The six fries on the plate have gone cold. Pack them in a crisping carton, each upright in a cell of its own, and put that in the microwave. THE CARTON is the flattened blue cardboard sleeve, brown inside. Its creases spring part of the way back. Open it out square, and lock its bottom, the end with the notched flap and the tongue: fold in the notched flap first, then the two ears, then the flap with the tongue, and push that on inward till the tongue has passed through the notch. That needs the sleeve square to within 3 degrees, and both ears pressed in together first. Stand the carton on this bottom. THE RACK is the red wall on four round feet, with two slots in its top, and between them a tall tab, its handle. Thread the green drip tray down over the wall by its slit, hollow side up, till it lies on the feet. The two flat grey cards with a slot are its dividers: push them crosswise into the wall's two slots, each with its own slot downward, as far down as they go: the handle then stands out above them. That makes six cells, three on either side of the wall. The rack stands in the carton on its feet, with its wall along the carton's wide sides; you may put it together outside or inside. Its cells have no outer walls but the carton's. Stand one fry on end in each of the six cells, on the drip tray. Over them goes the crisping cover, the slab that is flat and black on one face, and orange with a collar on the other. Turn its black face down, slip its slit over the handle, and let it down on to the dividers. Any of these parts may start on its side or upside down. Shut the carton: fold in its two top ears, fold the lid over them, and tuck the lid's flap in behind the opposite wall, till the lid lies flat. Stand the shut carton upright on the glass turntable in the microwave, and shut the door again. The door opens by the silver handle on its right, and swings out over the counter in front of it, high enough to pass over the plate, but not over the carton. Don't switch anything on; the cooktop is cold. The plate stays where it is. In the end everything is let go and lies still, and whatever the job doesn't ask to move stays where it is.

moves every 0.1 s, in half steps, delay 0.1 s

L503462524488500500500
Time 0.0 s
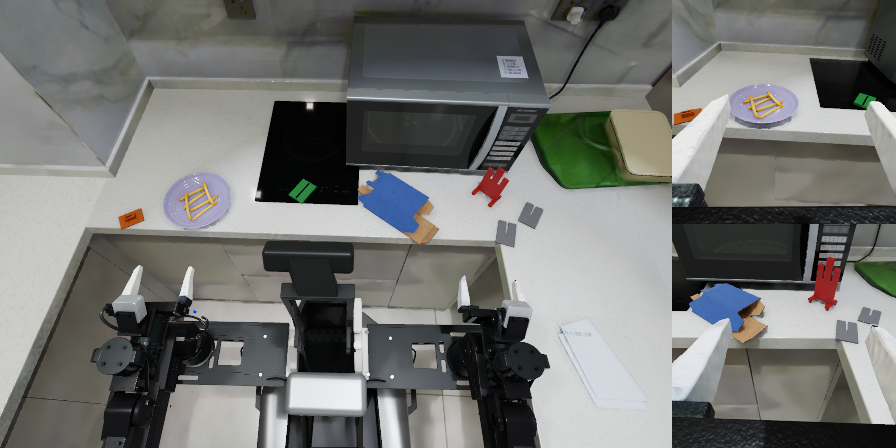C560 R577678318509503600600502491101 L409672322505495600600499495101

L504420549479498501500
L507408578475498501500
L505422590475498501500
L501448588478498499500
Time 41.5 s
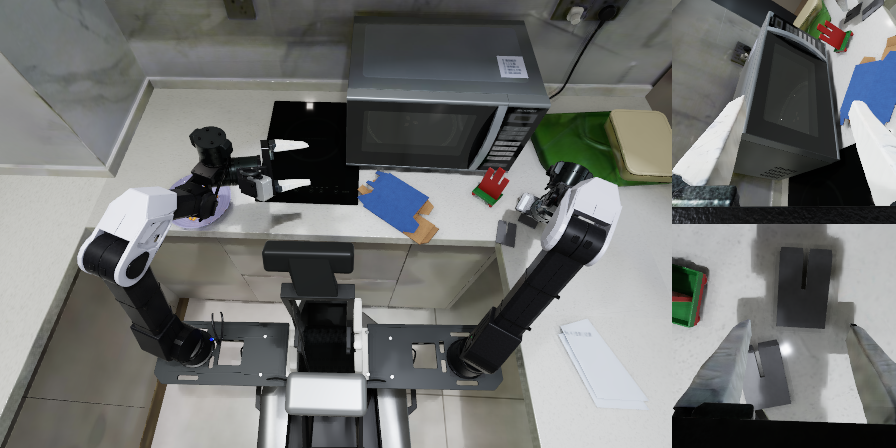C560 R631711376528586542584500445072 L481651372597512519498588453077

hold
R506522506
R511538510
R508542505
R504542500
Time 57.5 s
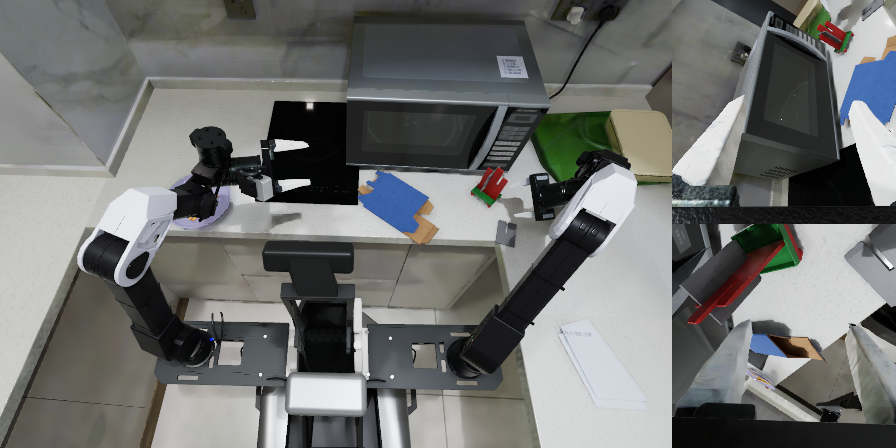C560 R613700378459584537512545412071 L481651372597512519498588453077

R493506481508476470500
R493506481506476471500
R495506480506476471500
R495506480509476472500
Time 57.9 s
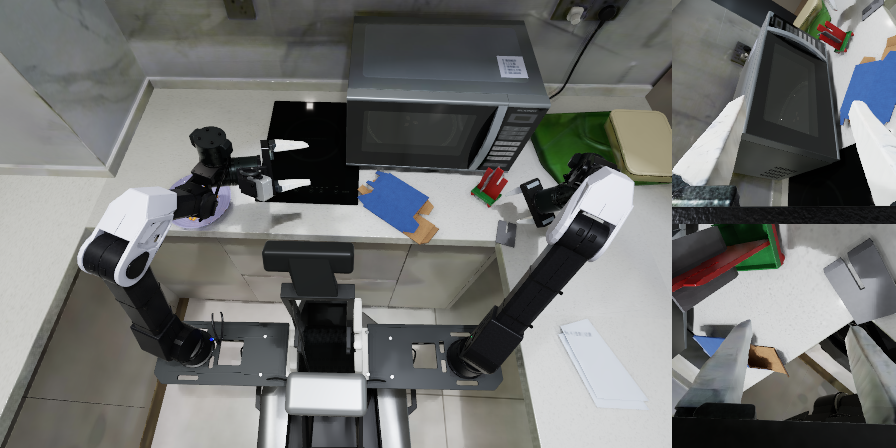C560 R613703374473590535540543419071 L481651372597512519498588453077

R495506480509476472500
R495506480508478470500
R495506480508478470500
R494508478506476471500
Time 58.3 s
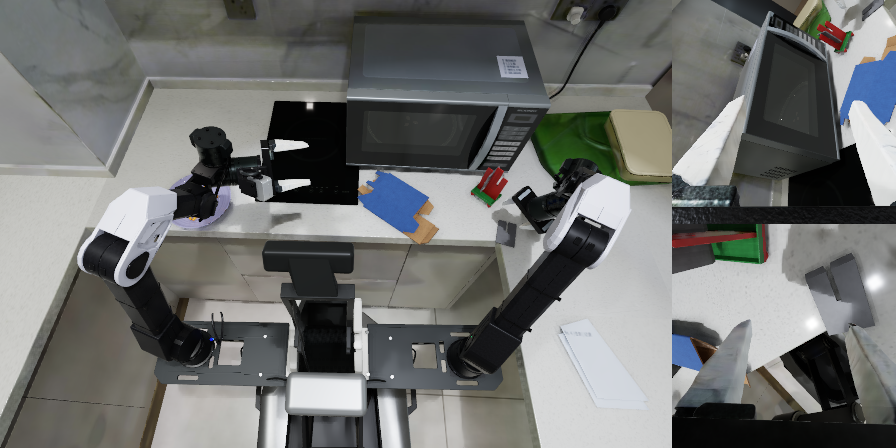C560 R613705371486592536562536430071 L481651372597512519498588453077

R495506480506476471500
R496508481508476470500
R495508480508476470500
R494508478508476470500
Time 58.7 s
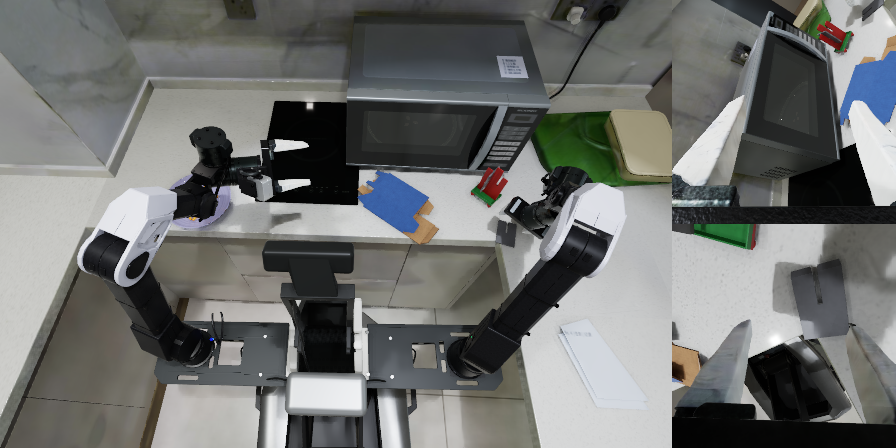C560 R613707368498592538578526443071 L481651372597512519498588453077

R495502487504486484500
R495502487503488486500
R498504489505484481500
R495508484503486482500
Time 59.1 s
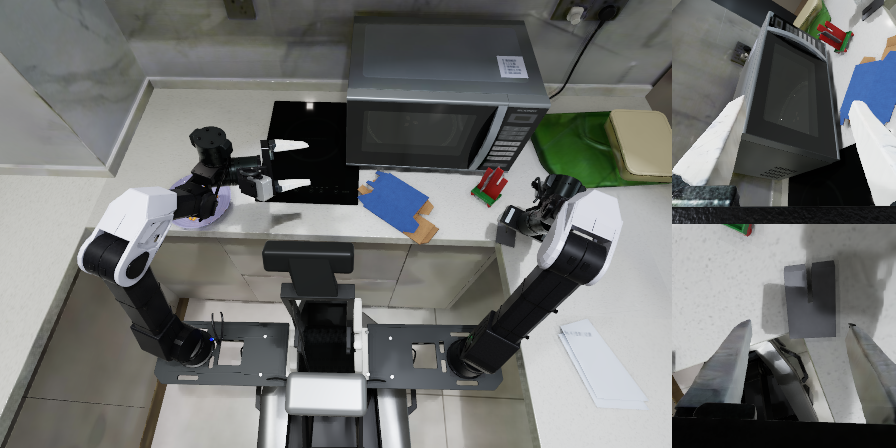C560 R613709365506590542588515454071 L481651372597512519498588453077

R496506486506486483500
R496506486505486481500
R497508483505486481500
R497504490503490489500
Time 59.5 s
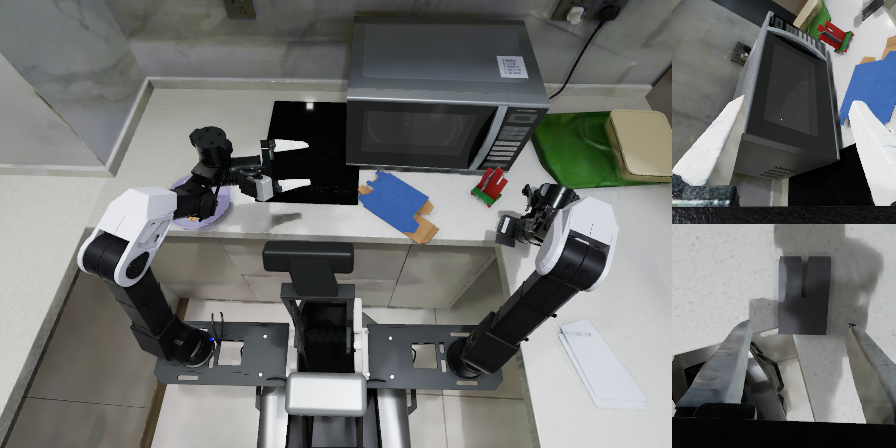C560 R613711362514587547594503466071 L481651372597512519498588453077

R496500493
R499498498
hold
hold
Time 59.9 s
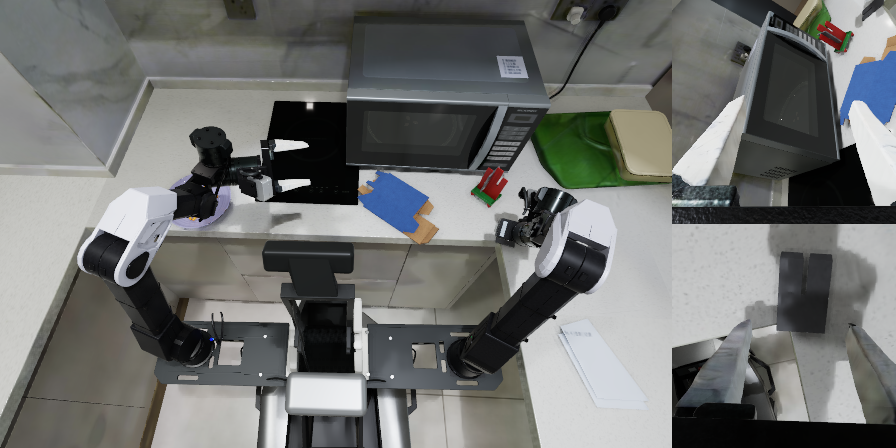C560 R612711362515587548595500469071 L481651372597512519498588453077

hold
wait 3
R505520504
R507538508
R504542502497502502500
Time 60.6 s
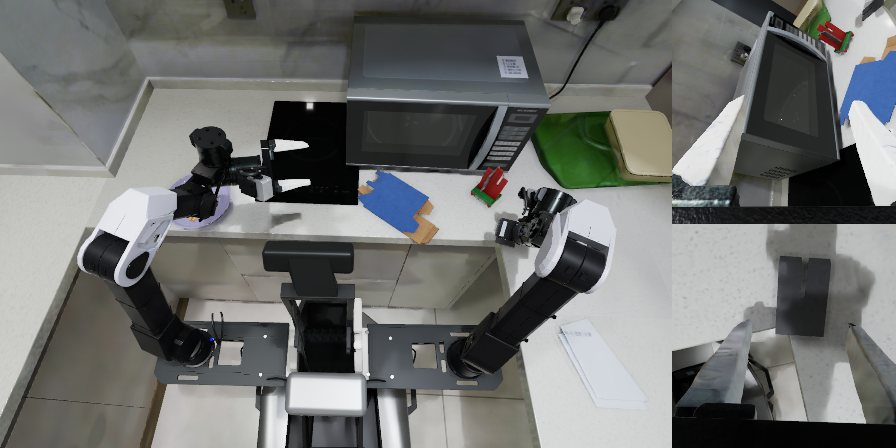C560 R613712363517585549595499469071 L481651372597512519498588453077

R502542499495502503500
R503534501
R503532501
R502528499
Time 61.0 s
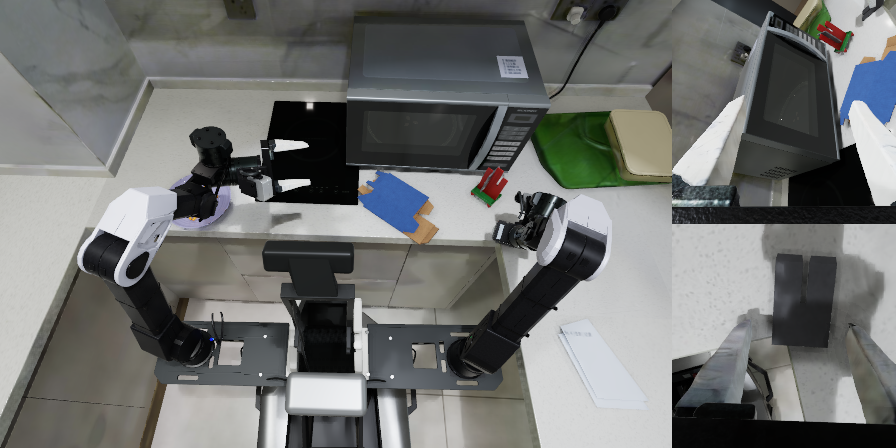C560 R613718363517586548595499469071 L481651372597512519498588453077

R502524499
R502522499
R501522497
R500522496
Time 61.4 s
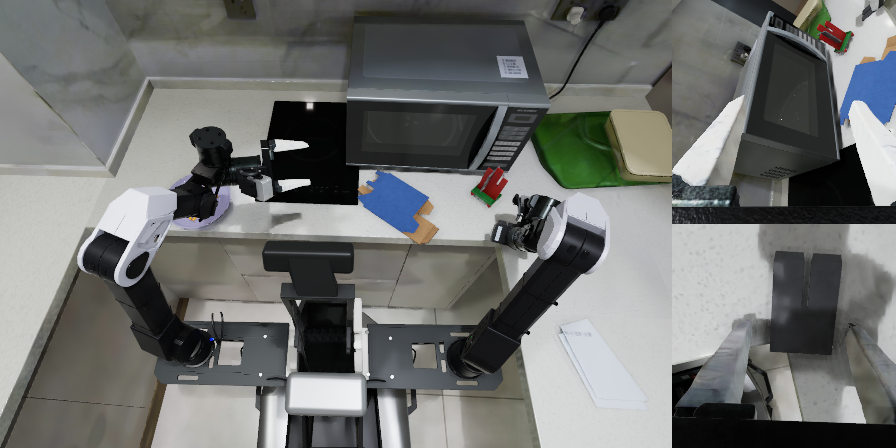C560 R614721364516586548595499469071 L481651372597512519498588453077

R500516496
R501510497498502501468
R502506499498502501468
R499504498498502501482
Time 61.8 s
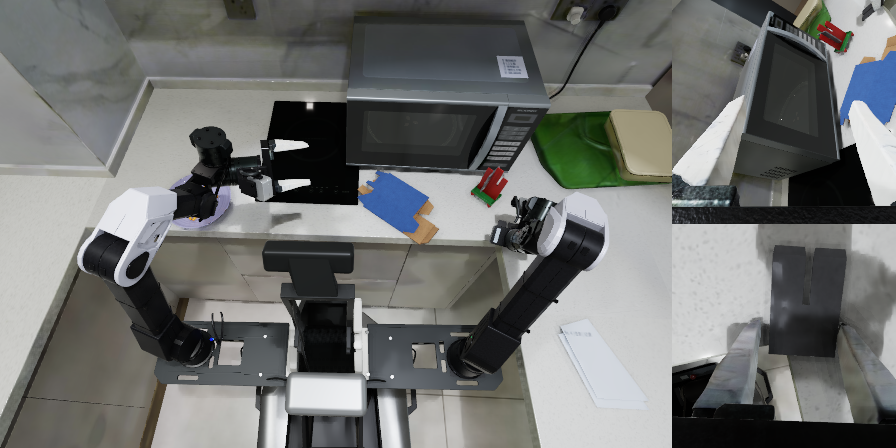C560 R614723364516586548595499468058 L481651372597512519498588453077

R502504499500502500491
R502504499500502500491
R501504497498502501491
R499504498
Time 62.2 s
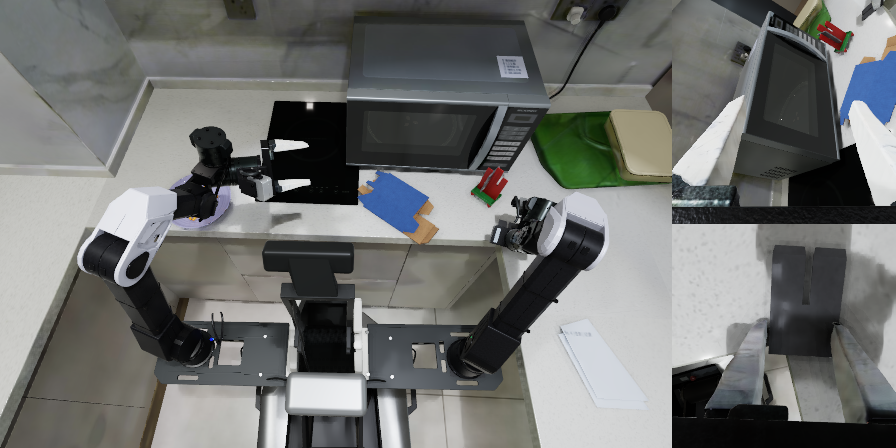C560 R614723364517586548595499468049 L481651372597512519498588453077

hold
R499504498
R499504498
R499492498
R499480498
R499456503500506507490
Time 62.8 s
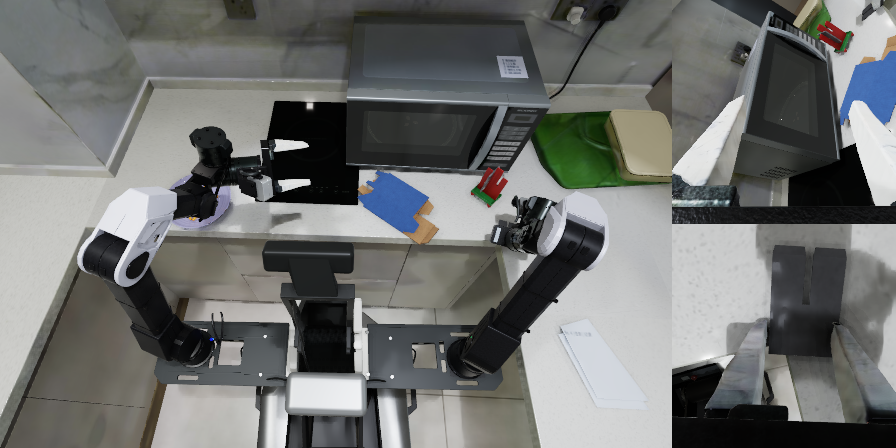C560 R614723363517587547594499467049 L481651372597512519498588453077

R502436511501512513490
R507432524504518519490
R509442530503522521490
R506454526501524525490
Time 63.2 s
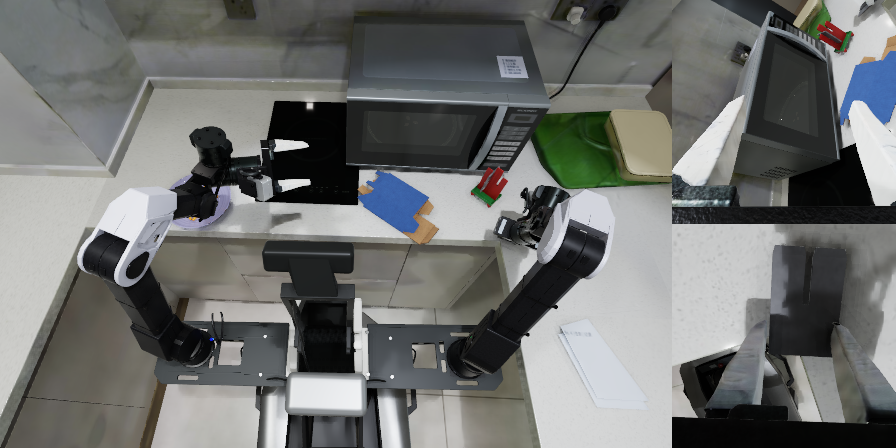C560 R613717363511590541591508459049 L481651372597512519498588453077

R505460525499526526490
R507464524499526526490
R508464525500524528490
R507466524499524529490
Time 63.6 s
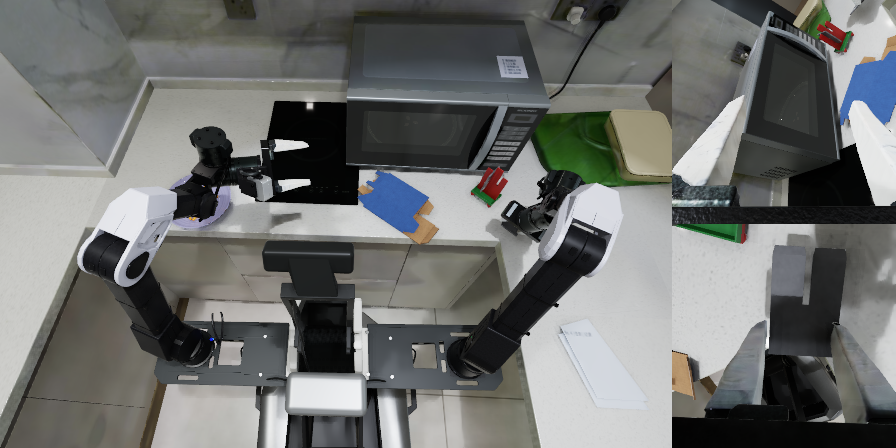C560 R613710367499593537576525440049 L481651372597512519498588453077

R507466524498526527490
R507468524498526527490
R507468524499526526490
R509468523499526526490
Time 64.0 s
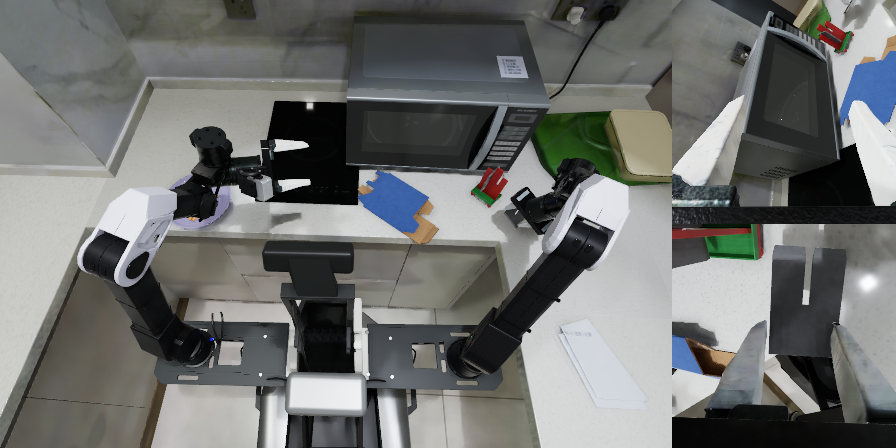C560 R612705370487593534559535427049 L481651372597512519498588453077

R506468522499524529490
R506468522499524529490
R508470521498526527490
R508470521498526527490
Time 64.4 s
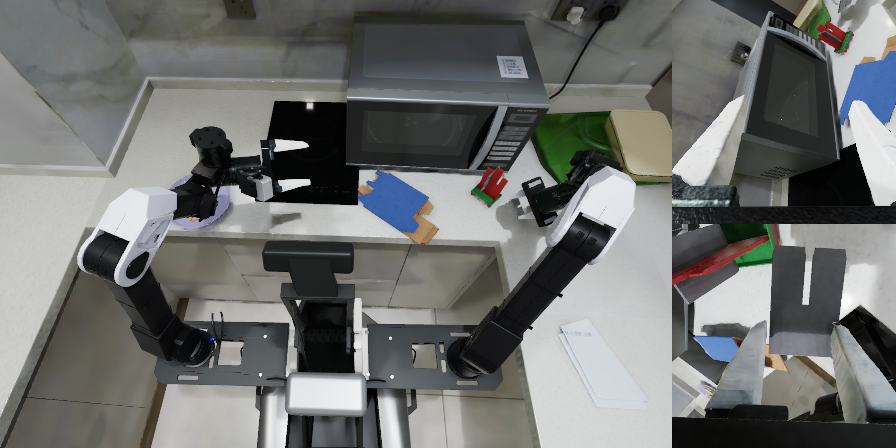C560 R613699373474590534536542417049 L481651372597512519498588453077

R506468522498526527490
R506468522498526527490
R506470522499526529490
R508470521499526529490
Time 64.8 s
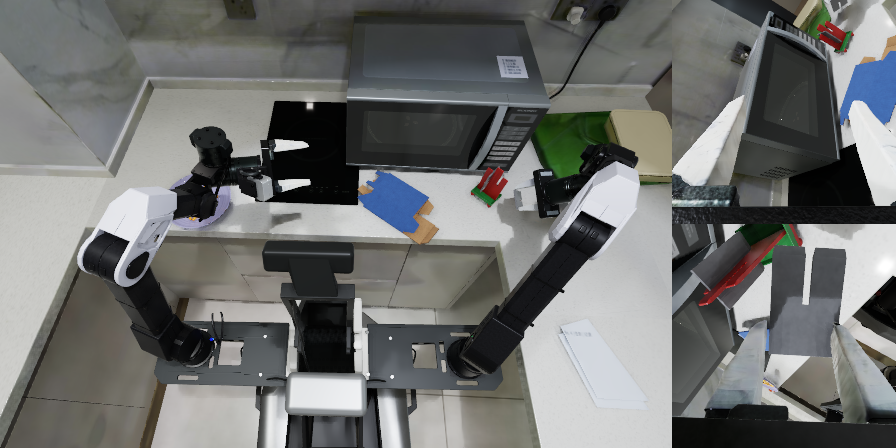C560 R613693377461585537507542410049 L481651372597512519498588453077

R508470521498526527490
R508470521498526527490
R506470522498524527490
R508470521498526527490
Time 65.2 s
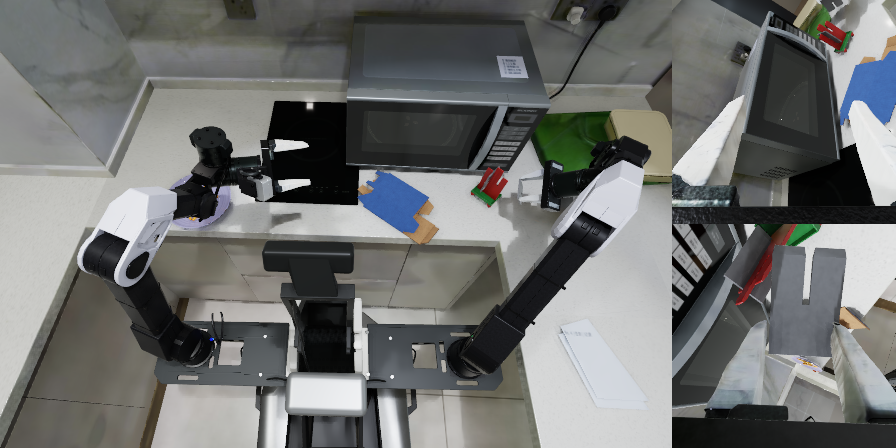C560 R613688380452577541481536409049 L481651372597512519498588453077

R508470521499526526490
R507468519499526526490
R506466518499526529490
R506466518500526528490
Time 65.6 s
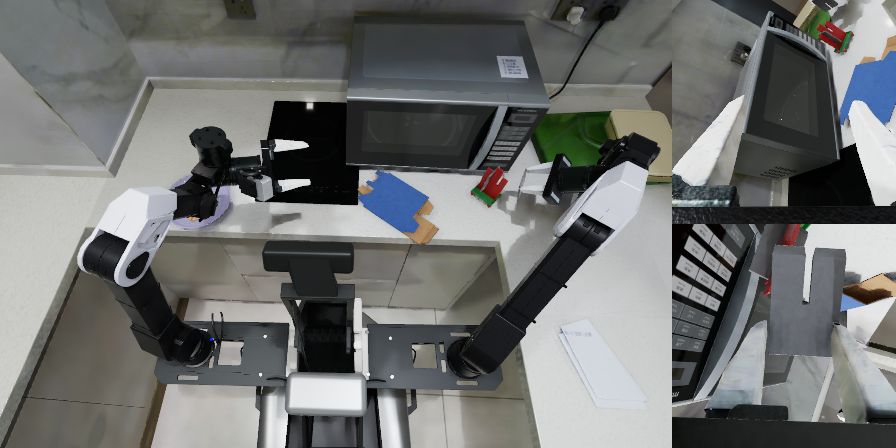C560 R613683384445568548457525414049 L481651372597512519498588453077

R507466519499526526490
R504464519499524526490
R504462519501524525490
R507464519501526525490
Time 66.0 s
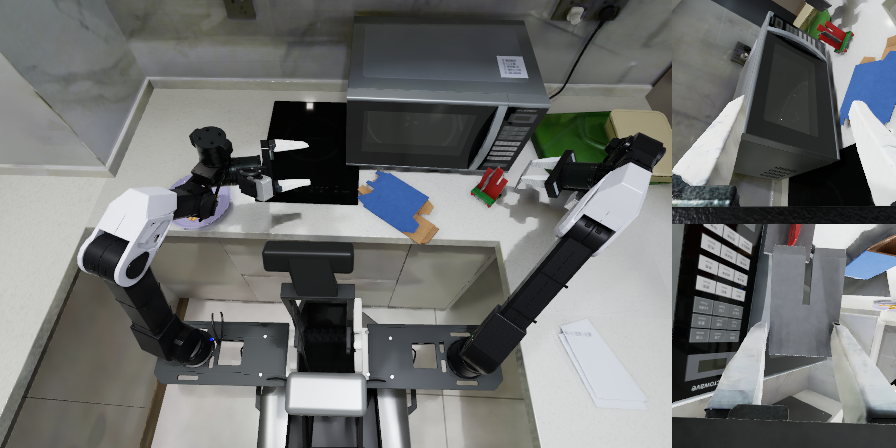C560 R614678387441558556437509423049 L481651372597512519498588453077

R505462516499526526490
R501468506503514512490
R500476500506502499490
R500482500505500497490
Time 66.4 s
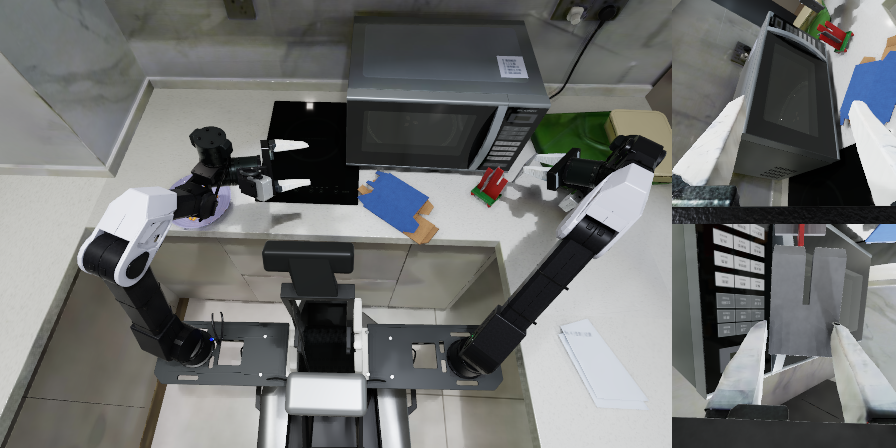C560 R614674390441552562426497433049 L481651372597512519498588453077

R500486500
R500486500505500497490
R500486500
R500488500
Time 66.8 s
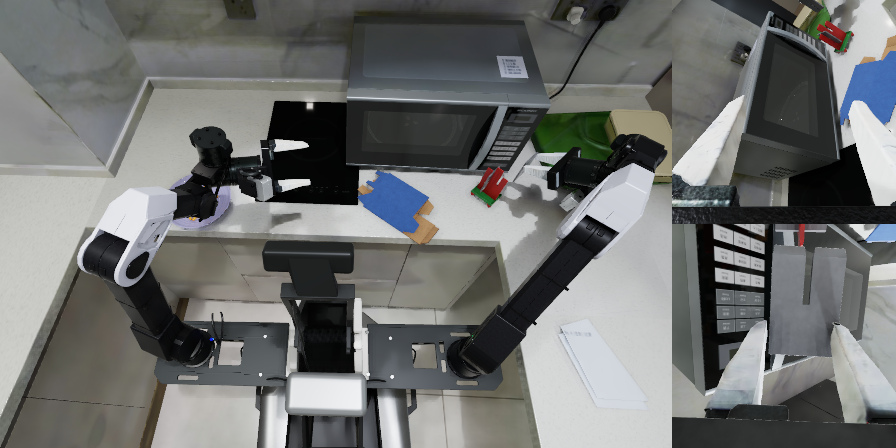C560 R614673390442552563426498433049 L481651372597512519498588453077

R500494500
hold
hold
hold
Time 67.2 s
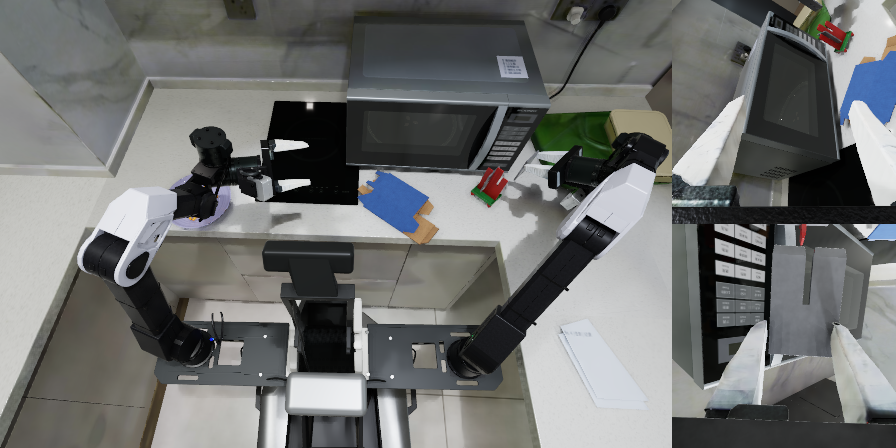C560 R614672390442551563426500433049 L481651372597512519498588453077

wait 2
R486504515504500502490
R477508528
R470510527502496503490
R475514520
R486522511
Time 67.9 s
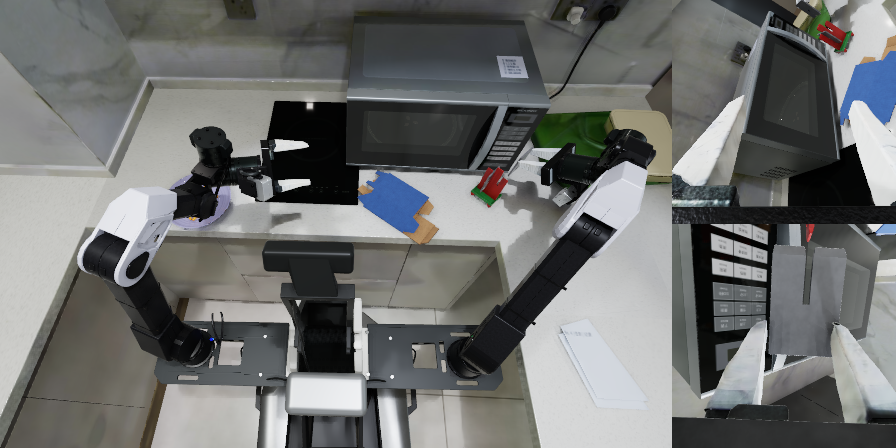C560 R612673394442549565426500433049 L481651372597512519498588453077

R491522505
R492512502
R494512501
R496514500
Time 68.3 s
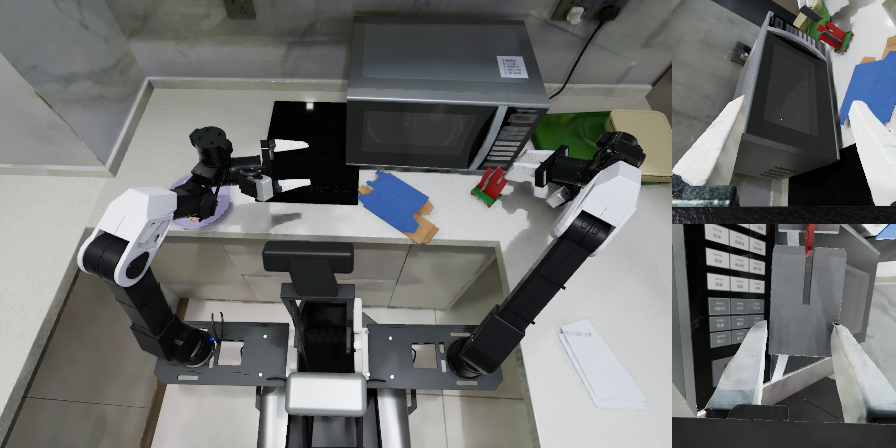C560 R611677395441548565426500432049 L481651372597512519498588453077

R497516502
R497516502
R496514500
R496510500
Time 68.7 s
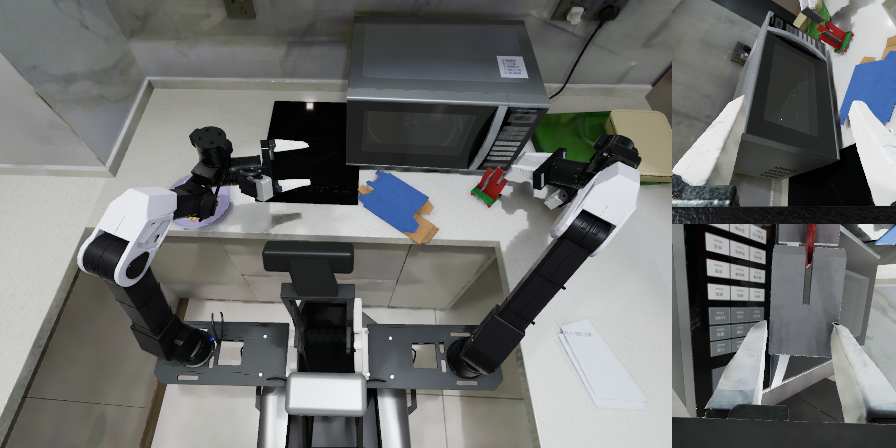C560 R610680395441548565426500432049 L481651372597512519498588453077

R497504502
R498500501
hold
hold
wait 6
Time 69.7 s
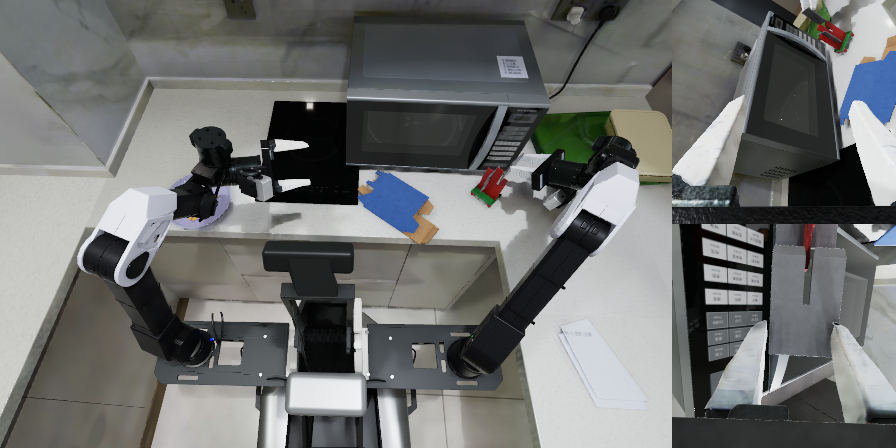C560 R610680395441548564426500432049 L481651372597512519498588453077

R497508499
R496518500500498500490
R495524499
R497526499
R499532498
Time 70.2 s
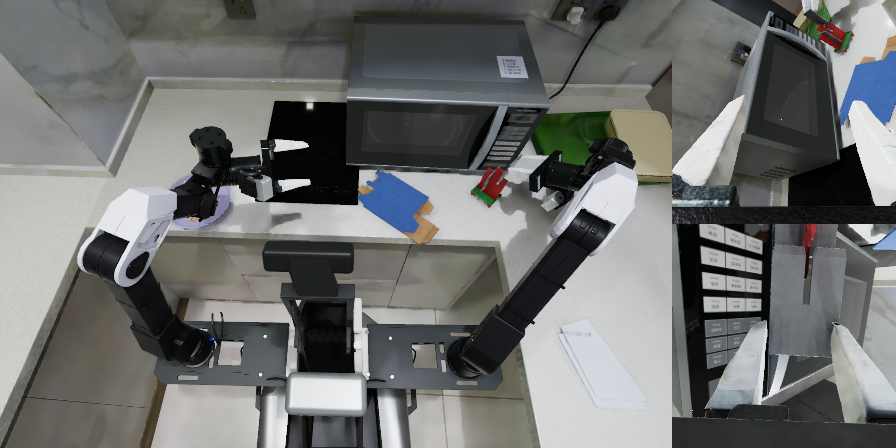C560 R610682395440548564427500432049 L481651372597512519498588453077

R497536499
R496534500
R496532500
R495526503
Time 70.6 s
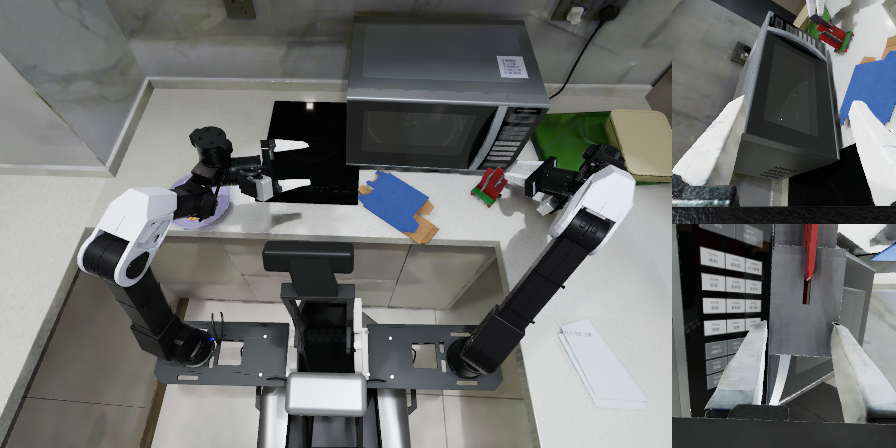C560 R609688396440548564427500432049 L481651372597512519498588453077

R493522504
R494520501
R497522499
R501528497
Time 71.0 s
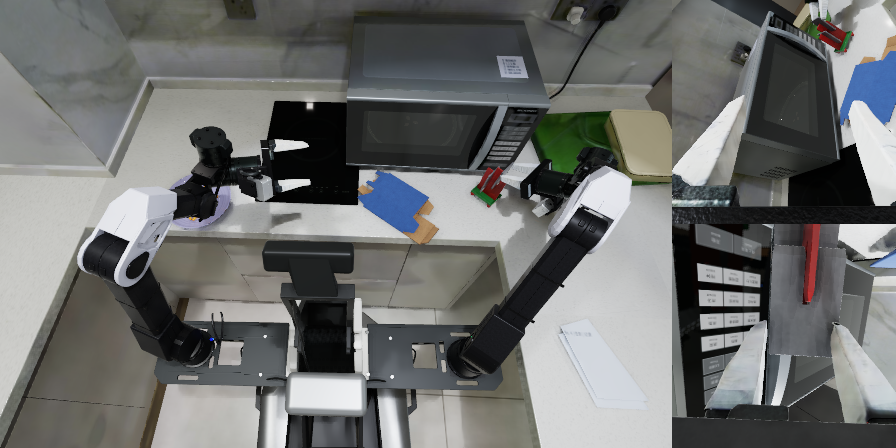C560 R608691396440548564427501431049 L481651372597512519498588453077

R501534497
R501526497
R501524497
R501522497
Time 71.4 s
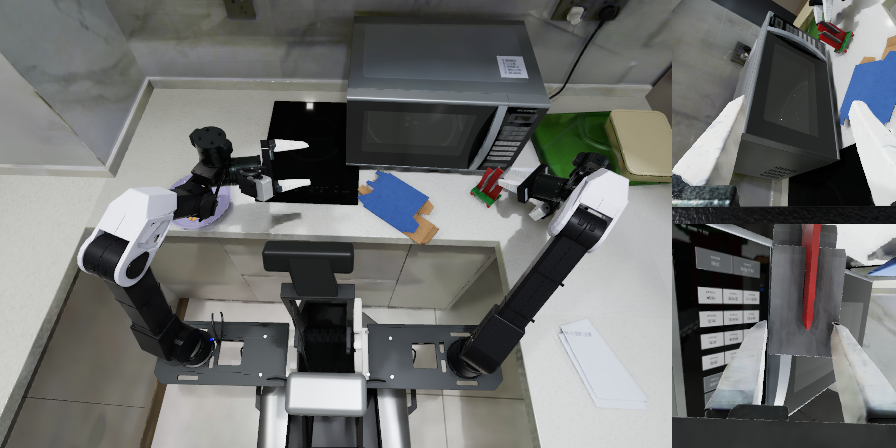C560 R608696396440548564427500431049 L481651372597512519498588453077

R501524497
R501520497
R501520497
R501520497
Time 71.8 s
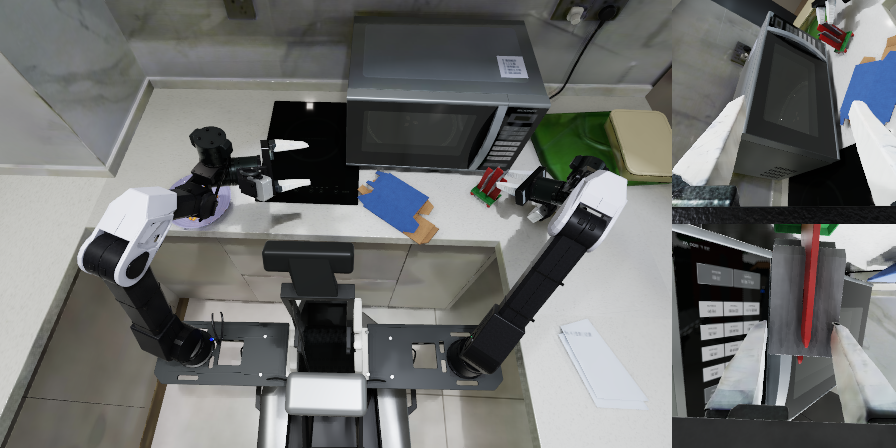C560 R608698396440548564427500431049 L481651372597512519498588453077

R501522497
R501516497
R500514496
R500514496
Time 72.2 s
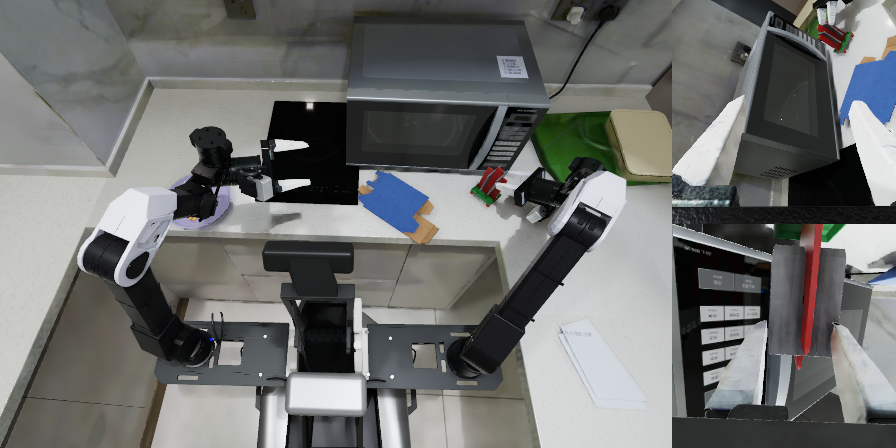C560 R608700397440547564427501431049 L481651372597512519498588453077

R500514496
R500514496
R500514496
R500514496
R500512496
R501512497
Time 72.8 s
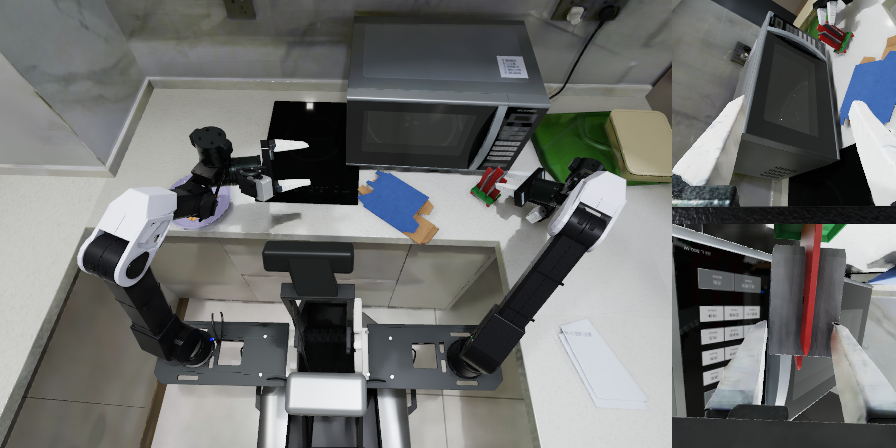C560 R608700397440547565427501431049 L481651372597512519498588453077

R501512497
hold
hold
R499504498
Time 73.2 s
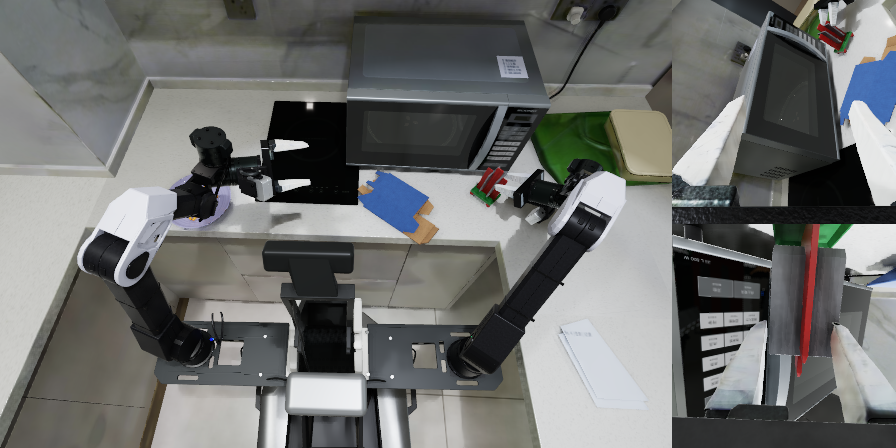C560 R608701396440548564427500432049 L481651372597512519498588453077

R500506500
R500506500500500500523
R500506500500500500523
R500498500503500501515
R500484504
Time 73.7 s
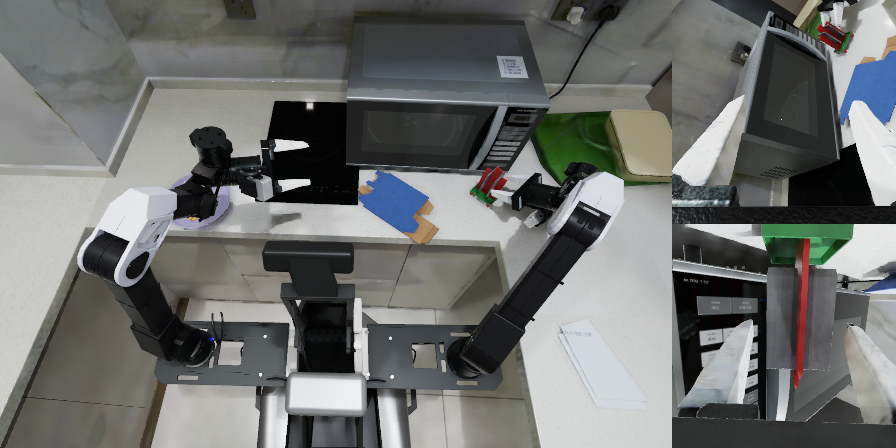C560 R608705396440549563427497432070 L481651372597512519498588453077

R501478506508498498500
R500480504506498499500
R501486502
R511478491
